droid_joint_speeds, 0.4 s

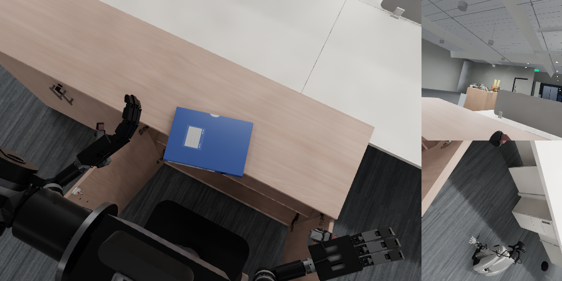R joints 95 -78 -132 -110 -91 88 63, 353 -476 1044, 94 -1 -34, -2 -100 -2, 117, tips -37 85 167, 68 210 227, 65 238 202, 63 257 169. L joints 81 38 158 107 110 -52 128, 352 482 1038, 79 1 -61, -61 0 -79, 122, tips -34 -91 164, 69 -223 214, 64 -250 189, 61 -267 155. Camera 122 -82 2343, 25 13 -96, 46 -89 0

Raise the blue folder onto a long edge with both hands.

[0.02, 0.03, 0.03, -0.11, 0.17, -0.10, 0.04, 0.00, 0.000, 0.000, 0.000, 0.000, 0.000, 0.000, 0.000, 0.000, 0.000, 0.000, 0.000, 0.000, -0.01, -0.07, -0.03, 0.14, -0.13, 0.09, -0.21, 0.00, 0.000, 0.000, 0.000, 0.000, 0.000, 0.000, 0.000, 0.000, 0.000, 0.000, 0.000, 0.000]
